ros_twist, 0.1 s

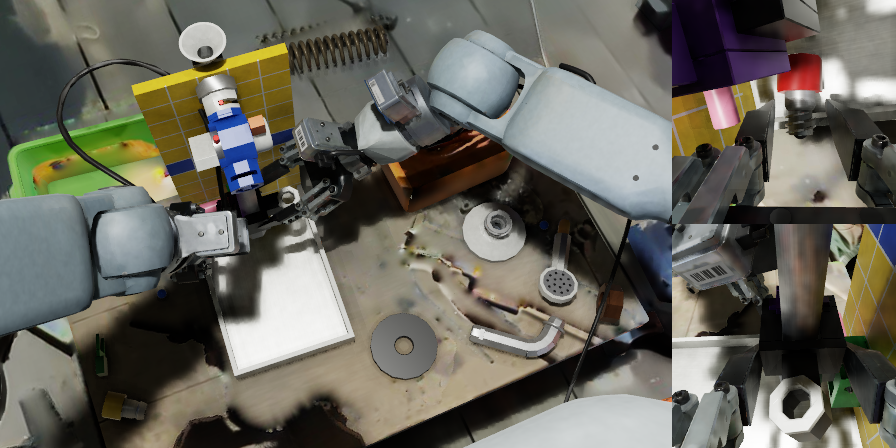R 489 -34 114, 6 86 -50, 100 -7 -1, 50. L 496 39 45, 28 -24 -93, -90 26 -34, 33. Camera 100 30 984, 35 -15 -92, -39 -92 0

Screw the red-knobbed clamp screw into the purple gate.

right_twist: {linear: {x: 0.000, y: 0.000, z: 0.000}, angular: {x: 0.00, y: 0.00, z: 0.00}}
right_gripper: {position: 0.008}
left_twist: {linear: {x: 0.006, y: 0.001, z: -0.022}, angular: {x: 0.00, y: 0.00, z: 0.00}}
left_gripper: {position: 0.032}
